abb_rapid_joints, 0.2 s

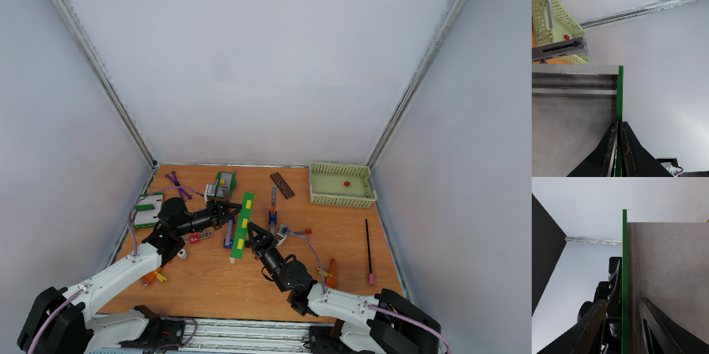R joints 59 75 25 65 20 84, 249 -8 289, 76 60 23, 19 13 -97, 30. L joints -27 74 45 26 39 -75, 305 32 302, 40 -91 -4, -18 -13 97, 5. Camera -51 -64 895, 63 2 -77, 3 -100 0
T_ROB_R: MoveAbsJ [59.0,75.4,25.0,64.8,19.7,83.7], vmax, fine, tool0;
T_ROB_R: g_MoveTo 29.8;
T_ROB_L: MoveAbsJ [-26.6,73.9,45.1,25.8,39.4,-75.3], vmax, fine, tool0;
T_ROB_L: g_MoveTo 4.8;

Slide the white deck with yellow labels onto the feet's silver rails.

T_ROB_R: MoveAbsJ [58.2,77.7,27.1,64.3,17.4,84.4], vmax, fine, tool0;
T_ROB_R: g_MoveTo 30.3;
T_ROB_L: g_MoveTo 0.0;
